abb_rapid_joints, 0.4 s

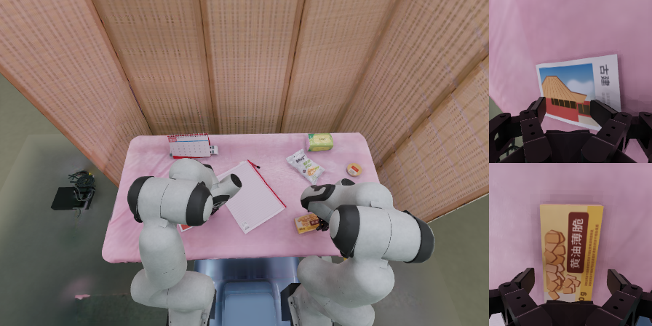R joints -44 3 34 -161 22 156 -5, 339 -297 53, -7 19 -98, -95 -32 0, 85. L joints -4 19 -8 -144 48 127 -118, 355 268 28, -20 61 -77, 24 -73 -64, 57. Camera -92 34 1256, 52 0 -85, 2 -100 1
T_ROB_R: MoveAbsJ [-44.3,3.1,33.8,-160.7,21.7,156.0,-4.5], vmax, fine, tool0;
T_ROB_R: g_MoveTo 85.0;
T_ROB_L: MoveAbsJ [-4.3,19.1,-8.3,-144.1,48.1,127.5,-118.1], vmax, fine, tool0;
T_ROB_L: g_MoveTo 56.7;

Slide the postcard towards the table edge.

T_ROB_R: g_MoveTo 84.6;
T_ROB_L: MoveAbsJ [-7.2,12.9,-11.5,-154.5,45.7,130.0,-123.6], vmax, fine, tool0;
T_ROB_L: g_MoveTo 56.8;
